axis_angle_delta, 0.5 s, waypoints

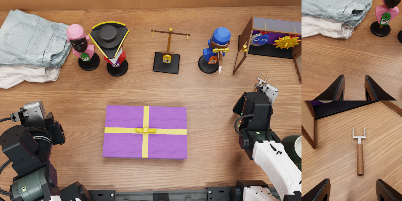R 311 -320 98, 69 -40 -60, -52 -85 -3, 47. L 234 321 205, 81 15 -57, 19 -98 1, 22. Camera 34 33 899, 33 -1 -94, -2 -100 0

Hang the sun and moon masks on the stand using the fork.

right position: -0.2 -1.2 -4.4; rotation: 0.15 0.97 -0.19 3.5; gripper: 4.8
left position: 0.0 0.0 0.0
